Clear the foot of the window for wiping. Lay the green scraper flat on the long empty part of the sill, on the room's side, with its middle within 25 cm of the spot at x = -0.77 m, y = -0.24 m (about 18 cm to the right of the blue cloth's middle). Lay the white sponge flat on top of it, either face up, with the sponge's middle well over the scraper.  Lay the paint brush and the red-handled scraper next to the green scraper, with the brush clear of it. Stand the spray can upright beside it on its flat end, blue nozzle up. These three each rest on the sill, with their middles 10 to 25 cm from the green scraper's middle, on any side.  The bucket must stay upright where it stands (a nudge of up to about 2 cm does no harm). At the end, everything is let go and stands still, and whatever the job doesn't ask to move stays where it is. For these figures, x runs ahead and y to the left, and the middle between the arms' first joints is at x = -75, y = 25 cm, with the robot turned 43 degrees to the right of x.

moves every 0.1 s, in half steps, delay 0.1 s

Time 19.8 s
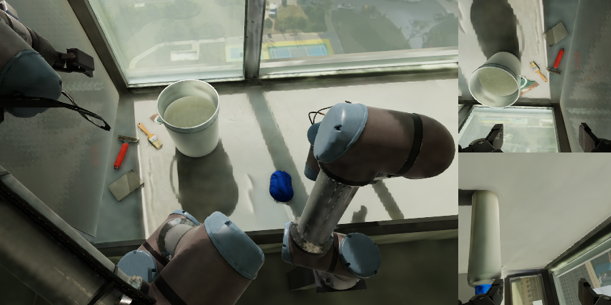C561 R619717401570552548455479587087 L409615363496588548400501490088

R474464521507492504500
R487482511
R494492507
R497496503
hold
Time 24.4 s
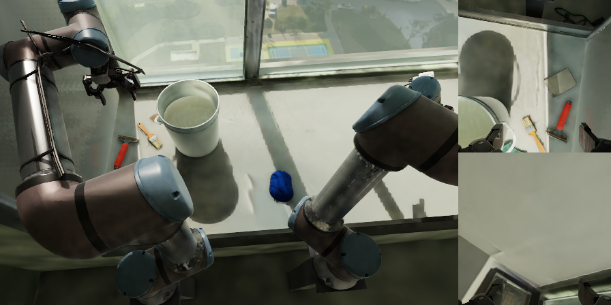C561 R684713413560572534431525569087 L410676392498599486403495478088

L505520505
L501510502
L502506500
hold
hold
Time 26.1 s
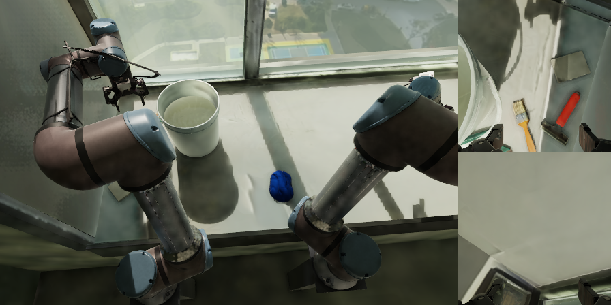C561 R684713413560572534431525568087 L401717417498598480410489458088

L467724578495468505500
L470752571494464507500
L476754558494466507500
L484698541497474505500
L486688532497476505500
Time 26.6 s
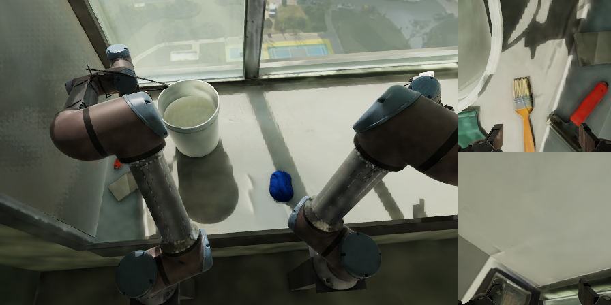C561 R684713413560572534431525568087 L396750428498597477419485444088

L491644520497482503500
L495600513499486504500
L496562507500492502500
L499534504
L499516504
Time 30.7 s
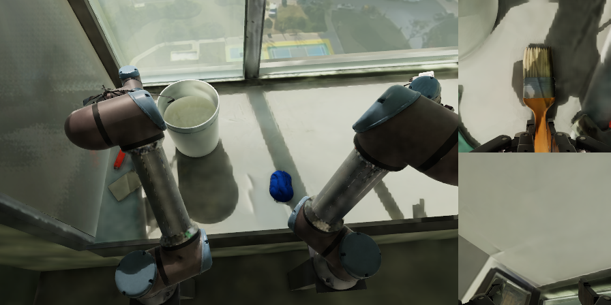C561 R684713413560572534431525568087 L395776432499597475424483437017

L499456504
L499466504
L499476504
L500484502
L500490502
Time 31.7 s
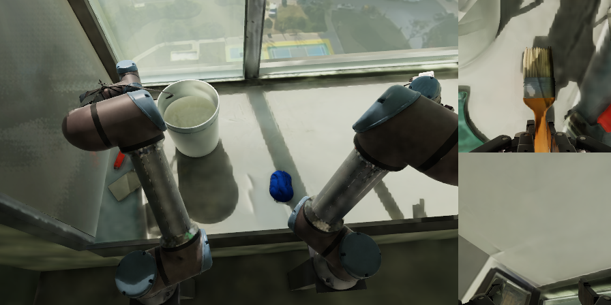C561 R684713413560572534431525568087 L395770433498597476424483437017

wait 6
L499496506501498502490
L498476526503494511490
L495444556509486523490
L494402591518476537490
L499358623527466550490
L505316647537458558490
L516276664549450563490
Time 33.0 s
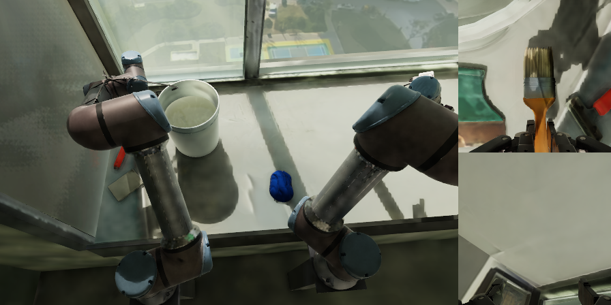C561 R684713413560572534431525568087 L394759444484597482435476427017

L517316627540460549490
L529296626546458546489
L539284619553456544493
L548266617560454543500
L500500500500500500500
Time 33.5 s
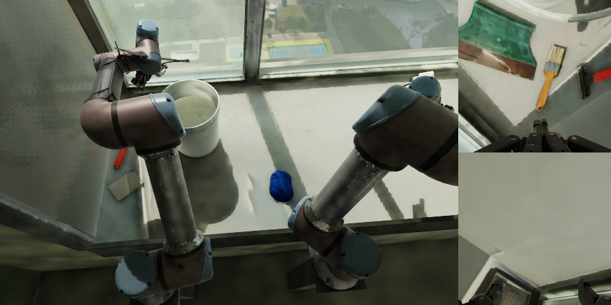C561 R684713413560572534431525568087 L398728465461592499460482410002

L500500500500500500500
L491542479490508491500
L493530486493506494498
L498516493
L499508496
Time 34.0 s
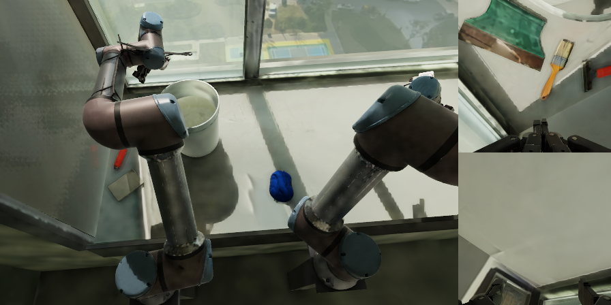C561 R684713413560572534431525568087 L398728465461592500460483410003

L499504498
hold
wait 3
L493522494499502498498
L476576480493512488498
L455648456489524477498
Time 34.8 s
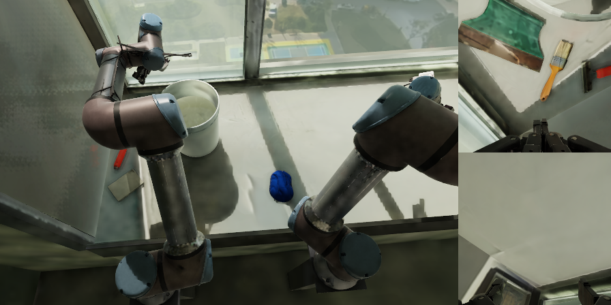C561 R684713413560572534431525568087 L398730465462592499459483410003

L439714428486538464498
L450686436489534469498
L450700418492538465498
L460688412496538466498
L468662418497534470498
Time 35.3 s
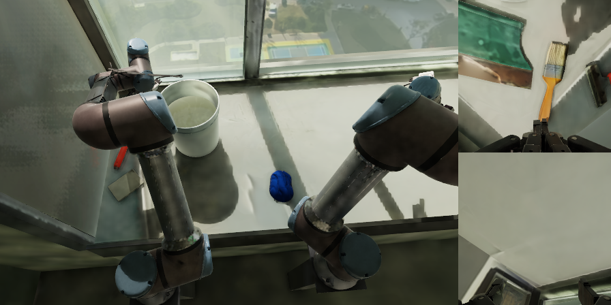C561 R684713413560572534431525568087 L390757455477597499442486420003

L478616437499524479498
L489572460499516485498
L495540478500508492498
L498520489
L499510496
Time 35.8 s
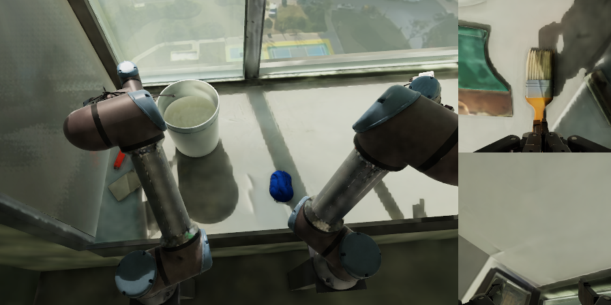C561 R684713413560572534431525568087 L387771448486599501433491427003

L500506498
hold
hold
hold
hold
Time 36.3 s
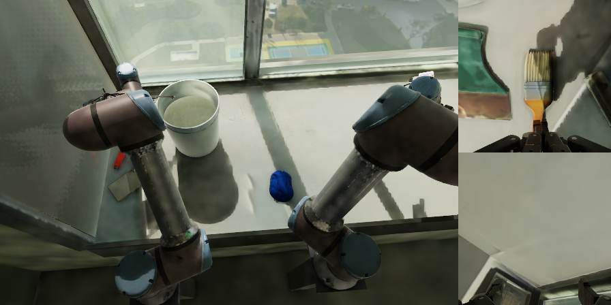C561 R684713413560572534431525568087 L387772447487599501432492427003

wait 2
L500498500500500502540
L500498500500500502540
L500498500500500502540
L500498500500500500540
L500498500500500500532
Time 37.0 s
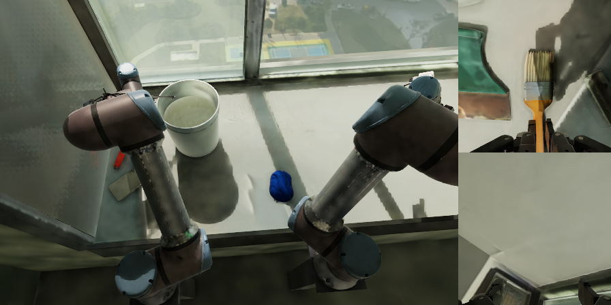C561 R684713413560572534431525568087 L387772447486599500432491427028

L500500500500500500517
hold
hold
hold
hold
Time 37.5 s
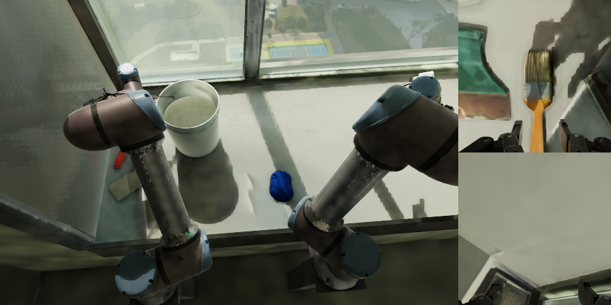C561 R684713413560572534431525568087 L387772447486599501432491427046

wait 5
L500510502500502500500
L498520501500504500500
L498530501
L498538500
L500538500
L500536500
L500532498
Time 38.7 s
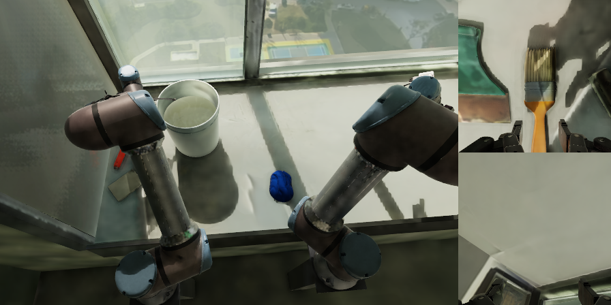C561 R684713413560572534431525568087 L387776448486599501431491428046

L500528498
L500520498
L500514498
L500510498500502500460
L500508498500502500460
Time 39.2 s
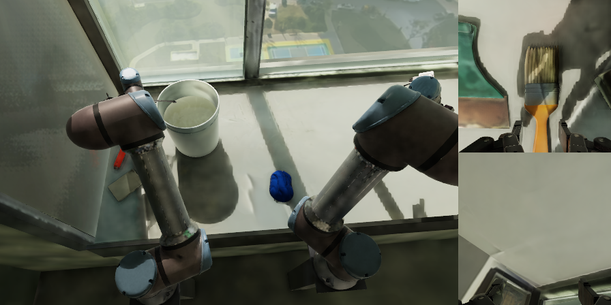C561 R684713413560572534431525568087 L387779448486599501431491428046

L500506498500502500460
L500504498
L500502498500500498467
L500500498500500500482
L500500498500500500486
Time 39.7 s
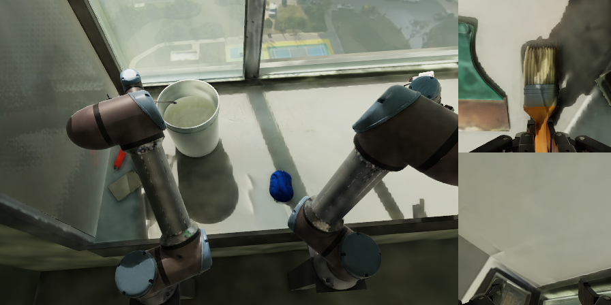C561 R684713413560572534431525568087 L387780448486599501430491429016

L500498498500500500486
L500498498500500500486
L500498498
L500498498
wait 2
L500492500
L500484500
L500476500
L500468500
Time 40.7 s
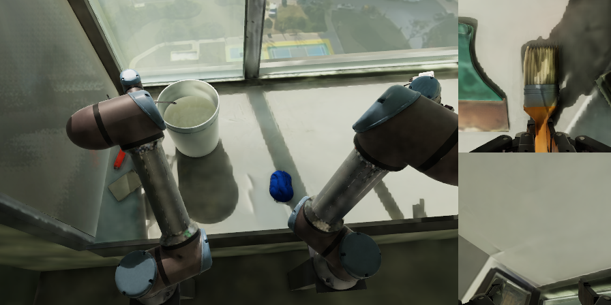C561 R684713413560572534431525568087 L387780447486599501430491429016

L498460501
L497454503
L497452503
L499452504
L499460504
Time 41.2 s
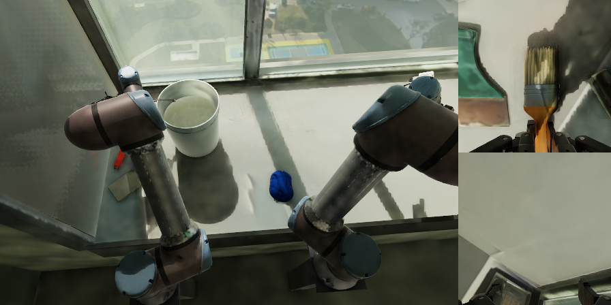C561 R684713413560572534431525568087 L387775447487599501430491429016

L499470504
L499478504
L499484504
L499488504
L499490504
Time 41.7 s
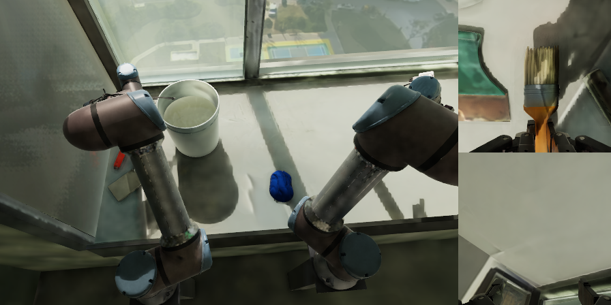C561 R684713413560572534431525568087 L387772447487599501430491429016

L499492504
L499494504
L500496502
hold
hold
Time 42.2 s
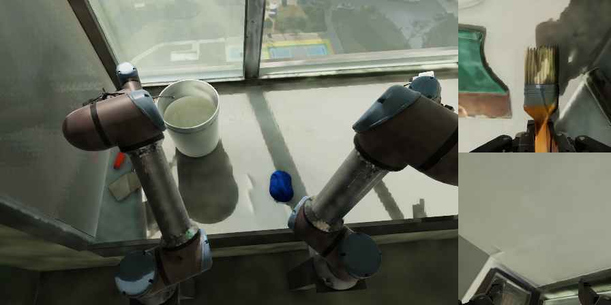C561 R684713413560572534431525568087 L387771447486599501430491429016

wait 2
L506488510500496498490
L523446534507488496490
L547384571517476490490
L577312605527464482490
L571332591524468485490
L594282603530462478490
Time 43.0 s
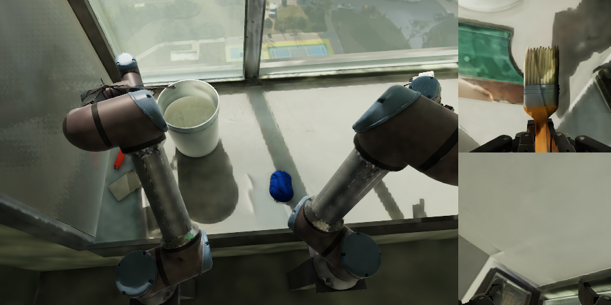C561 R684713413560572534431525568087 L393756456490599508438500421016

L617242602533456473490
L598284579526464477490
L616252573527462474490
L587318548519472480490
L599298542520470476490
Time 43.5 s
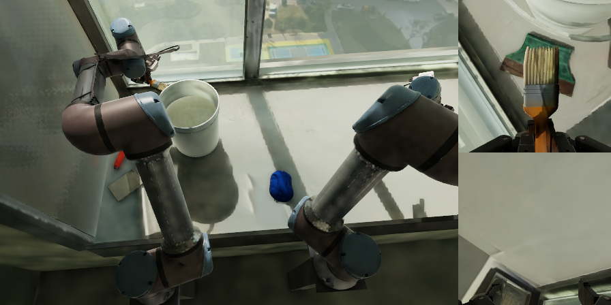C561 R684713413560572534431525568087 L408723469499598521456518412016

L599300532518472476490
L587326525516476477490
L564372516512482484490
L541420508507488489490
L522458503503494495490
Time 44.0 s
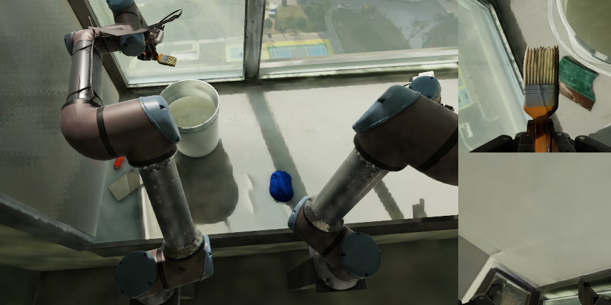C561 R684713413560572534431525568087 L420698473506596529469529409016

L512478503
L506490501
L502494500
hold
hold
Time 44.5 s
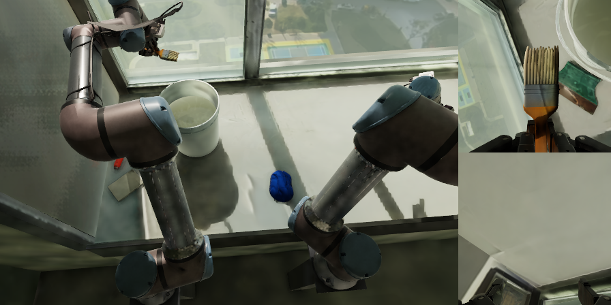C561 R684713413560572534431525568087 L421696474507595530471530409016

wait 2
L516510502
L563530505497500497490
L637560504489498495490
L727600499481496493490
L700596497483496496490
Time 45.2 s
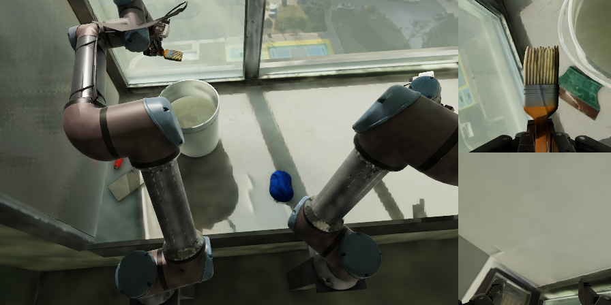C561 R684713413560572534431525568087 L431699474508596528471529409016

L768622482478494497490
L706594482482496498490
L778626458478494499490
L717600462482496500490
L793634427477494503490
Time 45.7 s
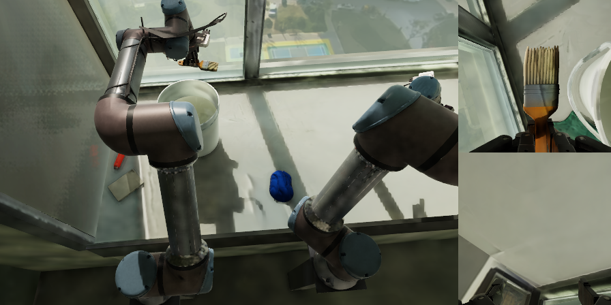C561 R684713413560572534431525568087 L468715471509598518474520405016

L729606438481496502490
L801640394476494506490
L734612410482496506490
L674586429486496505490
L727614386484496508490
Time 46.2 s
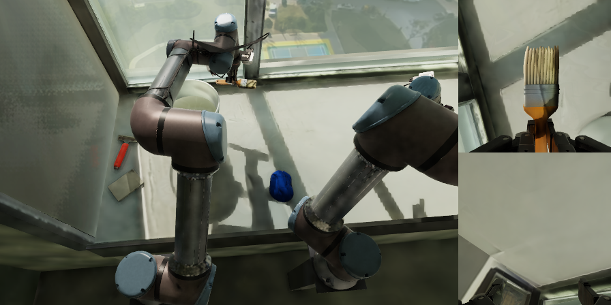C561 R684713413560572534431525568087 L503730461508599509476510403016

L677590407488496507490
L753630347483494512490
L699604373487496511490
L745632321484494515490
L685604355488496514490
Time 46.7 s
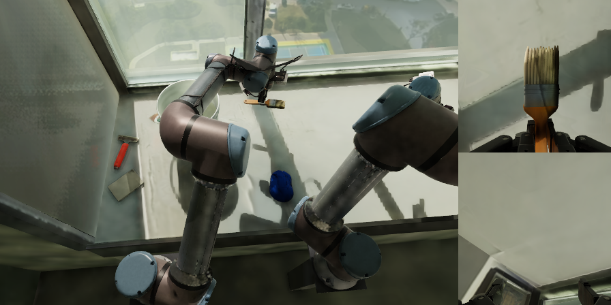C561 R684713413560572534431525568087 L538746442503600501478501402016

L715626309488496518490
L659596351490496514490
L676612316492496517490
L629584358493496513490
L634594337494496515490
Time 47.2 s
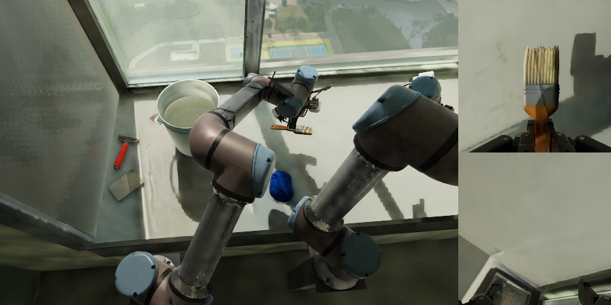C561 R684713413560572534431525568087 L566762417495600496481495402016

L623590340494498515490
L602578360497498514490
L570558398498498510490
L540538436499500506490
L521524464
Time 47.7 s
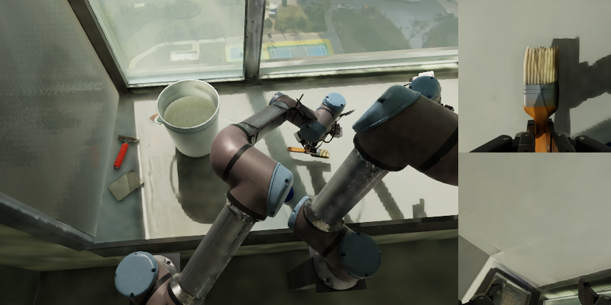C561 R684713413560572534431525568087 L581772398489599494482492402016

L509516482
L502512490
L499510494
L499508496
L499506498
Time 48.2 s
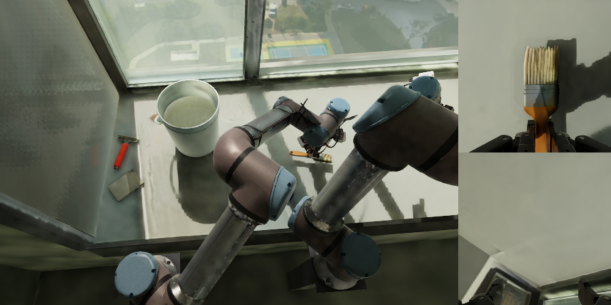C561 R684713413560572534431525568087 L583773396489599493482491402016

L498504500
hold
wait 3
L500508502
L500518502
L500524502
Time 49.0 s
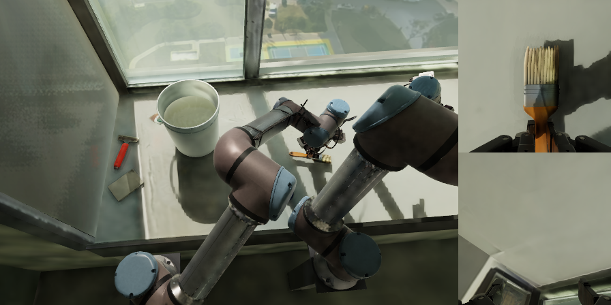C561 R684713413560572534431525568087 L582774395488599493482491402016

L500528500
L500526500
L500522500
L500516500
L500510500
